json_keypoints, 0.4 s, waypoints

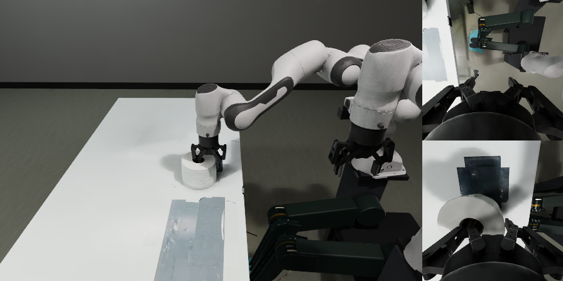R 724 -66 76, 0 -1 -100, -100 0 0, 62. L 321 254 304, -4 1 -100, -100 -2 4, 85. Camera 661 868 802, 5 -84 -55, -100 -5 -2
{"right": {"points": [724.2, -64.4, 196.0, 765.0, -65.5, 76.0, 683.3, -65.6, 76.0]}, "left": {"points": [325.5, 253.1, 424.4, 268.7, 252.6, 306.4, 373.5, 255.2, 302.5]}}

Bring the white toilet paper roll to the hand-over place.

{"right": {"points": [725.7, -64.9, 199.1, 767.0, -65.8, 79.0, 683.8, -65.9, 79.2]}}
